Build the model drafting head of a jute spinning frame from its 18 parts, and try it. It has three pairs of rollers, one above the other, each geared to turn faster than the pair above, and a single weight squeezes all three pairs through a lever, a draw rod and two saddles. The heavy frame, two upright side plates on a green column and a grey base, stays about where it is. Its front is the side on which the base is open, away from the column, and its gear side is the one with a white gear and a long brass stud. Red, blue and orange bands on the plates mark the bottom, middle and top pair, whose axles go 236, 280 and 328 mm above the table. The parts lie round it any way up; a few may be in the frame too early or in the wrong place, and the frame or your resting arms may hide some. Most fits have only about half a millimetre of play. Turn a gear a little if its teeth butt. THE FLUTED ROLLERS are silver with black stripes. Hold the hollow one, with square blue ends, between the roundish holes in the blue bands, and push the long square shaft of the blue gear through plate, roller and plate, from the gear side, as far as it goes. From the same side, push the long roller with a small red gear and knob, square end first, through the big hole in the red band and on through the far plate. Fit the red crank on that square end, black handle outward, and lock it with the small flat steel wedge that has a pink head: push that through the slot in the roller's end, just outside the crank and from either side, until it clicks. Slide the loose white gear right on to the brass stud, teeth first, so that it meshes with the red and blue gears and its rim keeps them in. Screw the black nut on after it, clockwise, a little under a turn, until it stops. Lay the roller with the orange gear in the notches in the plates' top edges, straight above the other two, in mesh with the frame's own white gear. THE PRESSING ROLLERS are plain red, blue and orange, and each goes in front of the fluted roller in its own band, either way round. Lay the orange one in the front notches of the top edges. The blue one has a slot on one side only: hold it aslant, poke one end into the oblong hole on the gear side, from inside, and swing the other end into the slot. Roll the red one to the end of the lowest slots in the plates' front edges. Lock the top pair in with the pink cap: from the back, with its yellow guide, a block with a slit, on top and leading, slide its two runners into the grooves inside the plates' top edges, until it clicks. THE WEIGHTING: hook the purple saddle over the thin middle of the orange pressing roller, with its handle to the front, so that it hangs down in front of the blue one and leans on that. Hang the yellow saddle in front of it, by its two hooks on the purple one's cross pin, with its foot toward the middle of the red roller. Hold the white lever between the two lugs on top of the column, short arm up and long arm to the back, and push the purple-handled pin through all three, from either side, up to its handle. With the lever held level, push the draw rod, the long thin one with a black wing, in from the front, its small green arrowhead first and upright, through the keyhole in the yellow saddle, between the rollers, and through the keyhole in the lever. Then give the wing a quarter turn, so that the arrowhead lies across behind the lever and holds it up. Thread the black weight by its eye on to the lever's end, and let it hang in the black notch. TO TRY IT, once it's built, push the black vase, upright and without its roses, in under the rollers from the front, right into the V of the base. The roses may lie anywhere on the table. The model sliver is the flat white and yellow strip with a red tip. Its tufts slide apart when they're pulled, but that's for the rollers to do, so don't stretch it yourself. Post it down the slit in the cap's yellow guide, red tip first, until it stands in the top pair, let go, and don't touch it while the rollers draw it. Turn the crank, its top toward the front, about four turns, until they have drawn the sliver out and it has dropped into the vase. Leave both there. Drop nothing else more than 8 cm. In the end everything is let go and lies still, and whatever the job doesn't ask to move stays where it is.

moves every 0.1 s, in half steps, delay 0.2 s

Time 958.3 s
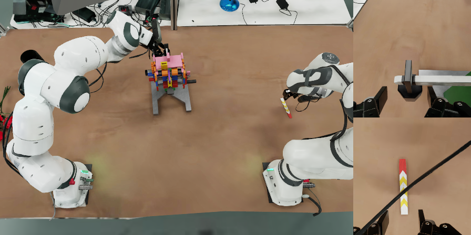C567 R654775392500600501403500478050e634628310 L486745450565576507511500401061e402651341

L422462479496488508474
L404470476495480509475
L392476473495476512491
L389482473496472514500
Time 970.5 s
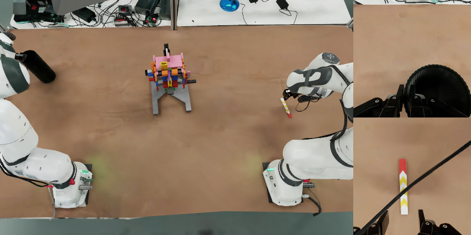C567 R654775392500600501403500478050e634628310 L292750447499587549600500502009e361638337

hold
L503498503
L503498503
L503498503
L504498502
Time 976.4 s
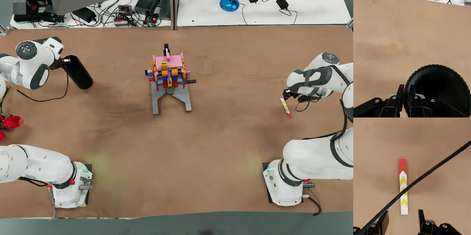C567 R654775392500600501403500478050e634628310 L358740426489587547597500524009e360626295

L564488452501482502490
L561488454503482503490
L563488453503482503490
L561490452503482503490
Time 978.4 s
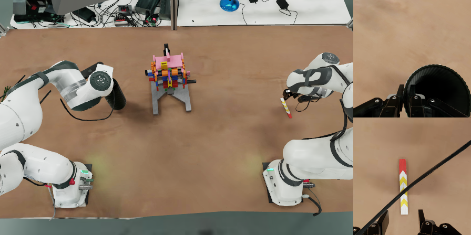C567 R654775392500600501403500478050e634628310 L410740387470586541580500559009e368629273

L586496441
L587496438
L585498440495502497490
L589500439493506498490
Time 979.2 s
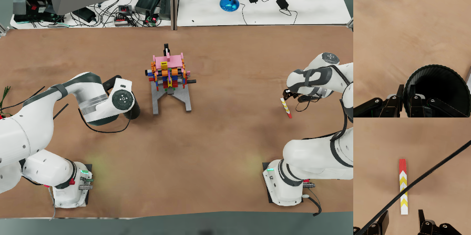C567 R654775392500600501403500478050e634628310 L430739370471585545582498557009e368629270

L599516444489524499490
L606520449489530499490
L613524455487538497490
L600522467487534497490
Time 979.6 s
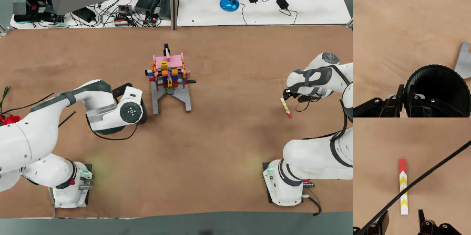C567 R654775392500600501403500478050e634628310 L441739363476584548588498547009e368629270

L605524483489540499490
L611524496490544501490
L598522502490540501490
L604526515490536501490
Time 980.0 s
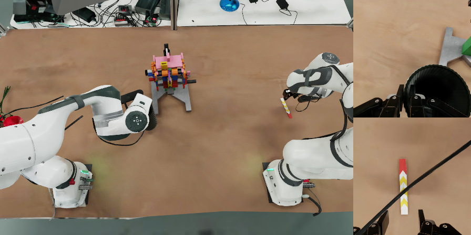C567 R654775392500600501403500478050e634628310 L452741359484585551595499531009e371629274

L601528528490532501490
L600526536492530499490
L584524529489522499490
L574524530489516499490
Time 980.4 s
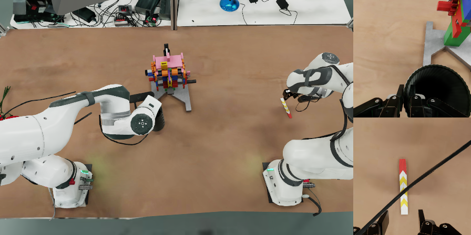C567 R654775392500600501403500478050e634628310 L462742361491585552599500517009e375627281

L567520527492514499490
L564516527493512498490
L562514524492510496490
L554514518492506496490
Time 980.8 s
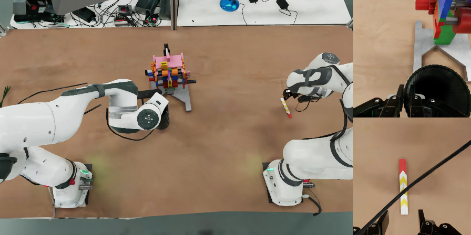C567 R654775392500600501403500478050e634628310 L468745365493585552599501512009e379627289

L548514514493506495490
L546512514493504495490
L544512515493504495490
L544512515493502495490
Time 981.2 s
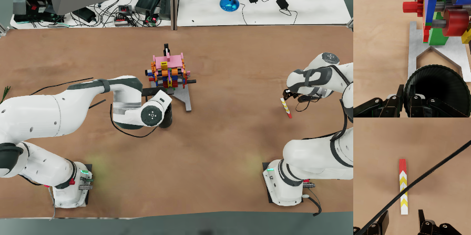C567 R654775392500600501403500478050e634628310 L471745368494586551600501510009e382627294

L545512517495502497490
L541512512495502497490
L535512507493502498490
L529510504493502498490
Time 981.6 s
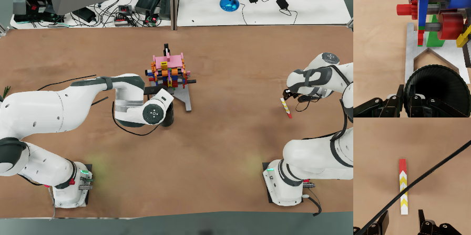C567 R654775392500600501403500478050e634628310 L474746370495585552600501509009e383627297

L527508504493502498490
L525506502495502497490
L525506502
L525506502
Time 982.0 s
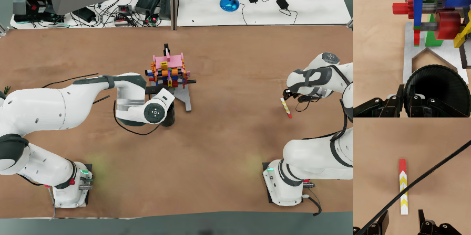C567 R654775392500600501403500478050e634628310 L474746370495586551600501509009e383628299

L525506502
L525506502
L524506504
L520506502
L513506500
L507504499
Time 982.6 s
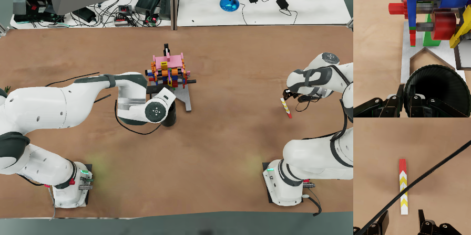C567 R654775392500600501403500478050e634628310 L476746371496587550600500509009e384628300

L504502499
L504500499
L504498499
hold
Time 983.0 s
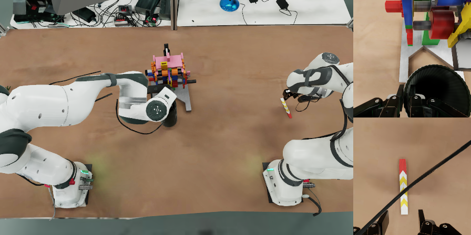C567 R654775392500600501403500478050e634628310 L477747371496587549600499509009e385628301

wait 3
L501506502
L501510502
L500514503
L501518502
L501520502
L501520502
L501514502500498497530
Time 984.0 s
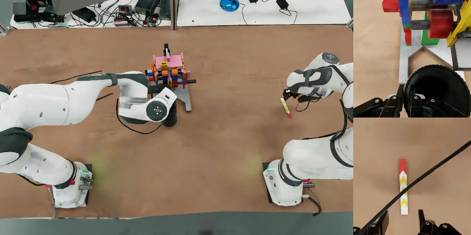C567 R654775392500600501403500478050e634628310 L477748371496587549600500507009e385628302

L503510500500498497530
L502506499500496497530
L496512495499496498520
L491518492497496500508
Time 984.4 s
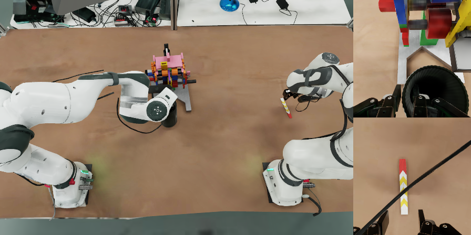C567 R654775392500600501403500478050e634628310 L478748372497586550600499507031e385629304

L487520490
L487520490
L487520490
L487520490
L487520490
L487520490
L490518491
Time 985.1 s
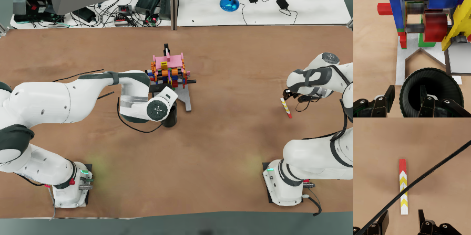C567 R654775392500600501403500478050e634628310 L479748372498586550600499507039e385629304

L494514492
L499508496
L502504499
hold
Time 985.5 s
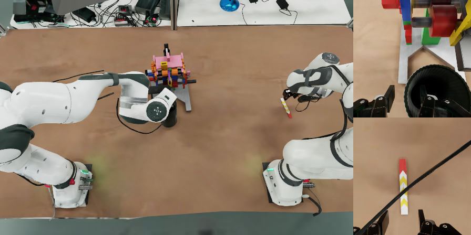C567 R654775392500600501403500478050e634628310 L477750371496587550600499509039e385629304

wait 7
L502488490
L503476485
L502464477
L501454476
L497440474
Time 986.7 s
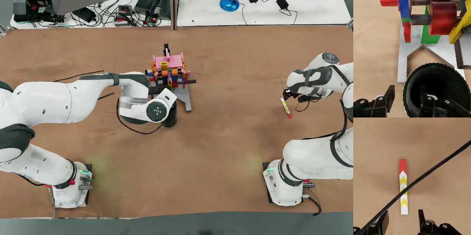C567 R654775392500600501403500478050e634628310 L478750370497587549600498509039e385628303

L493432472
L491422461504500505505
L489416452504498507505
L495434431507496512500
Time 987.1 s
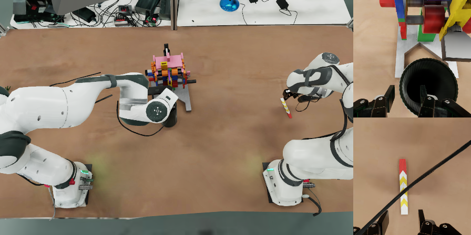C567 R654775392500600501403500478050e634628310 L480744367499588548600497508040e384628298

L502454415510496512500
L506474417507494512500
L510510424509492511500
L510536440513492510500
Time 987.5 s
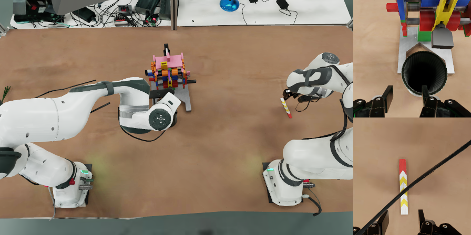C567 R654775392500600501403500478050e634628310 L482738357496586552600500509044e382627292

L516556450516494510500
L522578458515496508500
L527590467512496508500
L531594474514496507500
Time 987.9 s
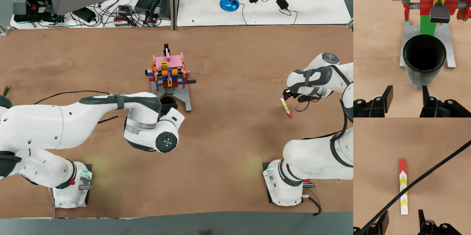C567 R654775392500600501403500478050e634628310 L482744348492580560599502511044e387629296

L531596484514498507500
L530596493515498506500
L528594500517500504500
L524590514520500502500
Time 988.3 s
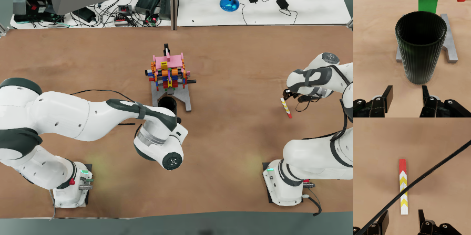C567 R654775392500600501403500478050e634628310 L486758345491575566599503511044e397634310

L521584522521502501500
L519574526520502499500
L515546521514500501500
L513530525511500501500
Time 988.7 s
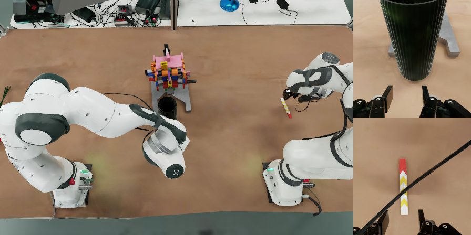C567 R654775392500600501403500478050e634628310 L488773346492569572600501509044e408642319

L514518530511500501500
L513512534512500498500
L510512531512500498500
L508506522510500499500
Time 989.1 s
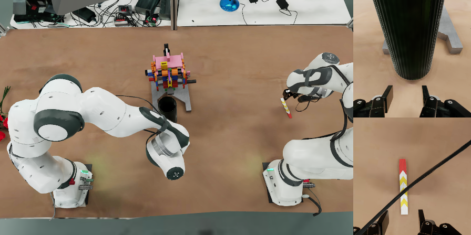C567 R654775392500600501403500478050e634628310 L489780349493567574600501508044e414647322

L507502518508500501500
L508500516507500499500
L508498519507500499500
L508498522507500499500
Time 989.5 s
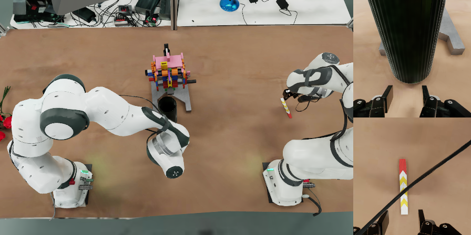C567 R654775392500600501403500478050e634628310 L489783352494566575600501508044e415649324

L508500522506498501500
L508500519
L509498514
L509494508
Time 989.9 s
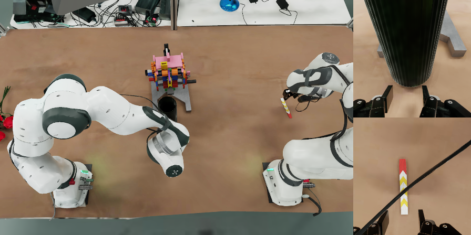C567 R654775392500600501403500478050e634628310 L488784354493565576600500508044e416650324

L509492505
L509490505
L509488505
L508490506
